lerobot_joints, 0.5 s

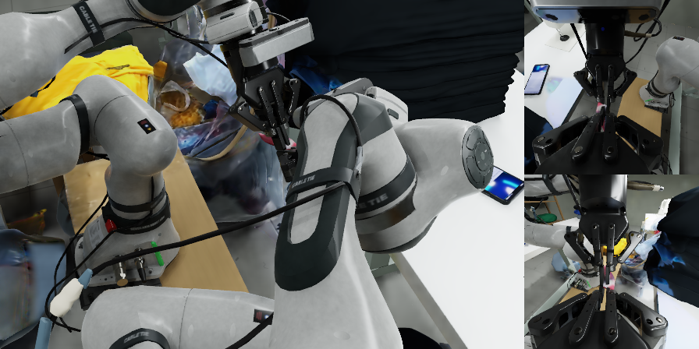R joints 65 -71 -50 -162 10 120 -79, 226 10 895, -29 80 -53, 94 34 0, 10. L joints 19 -82 -21 -158 -53 84 76, 221 22 915, 18 -49 -85, -94 -34 0, 7. Camera -49 -618 1465, 26 70 -67, 94 -35 0
{"right_j1.pos": 64.8, "right_j2.pos": -71.3, "right_j3.pos": -50.0, "right_j4.pos": -161.9, "right_j5.pos": 9.8, "right_j6.pos": 119.9, "right_j7.pos": -78.8, "right_grip.pos": 11, "left_j1.pos": 19.2, "left_j2.pos": -81.6, "left_j3.pos": -21.1, "left_j4.pos": -158.2, "left_j5.pos": -52.6, "left_j6.pos": 84.2, "left_j7.pos": 76.3, "left_grip.pos": 8}

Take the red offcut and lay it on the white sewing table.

{"right_j1.pos": 64.9, "right_j2.pos": -71.3, "right_j3.pos": -50.2, "right_j4.pos": -161.8, "right_j5.pos": 9.6, "right_j6.pos": 119.9, "right_j7.pos": -78.7, "right_grip.pos": 0, "left_j1.pos": 19.0, "left_j2.pos": -81.5, "left_j3.pos": -21.0, "left_j4.pos": -158.1, "left_j5.pos": -52.6, "left_j6.pos": 83.9, "left_j7.pos": 76.7, "left_grip.pos": 56}
